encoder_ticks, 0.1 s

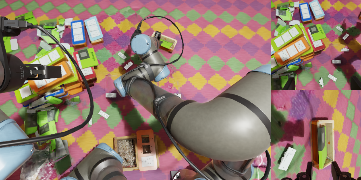R joints -56 -115 -108 -26 54 -34, 692 -105 142, 60 -29 -74, 65 -36 67, 34. L joints -44 -48 -103 -97 71 41, 329 255 491, 50 2 -87, 2 -100 -2, 87. Camera 117 1 874, 39 1 -92, 1 -100 0
1414,745,820,1756,2667,1656,34,1550,1504,874,945,2861,2519,87

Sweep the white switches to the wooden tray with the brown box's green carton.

1389,672,853,1813,2668,1607,34,1550,1504,874,945,2861,2519,87
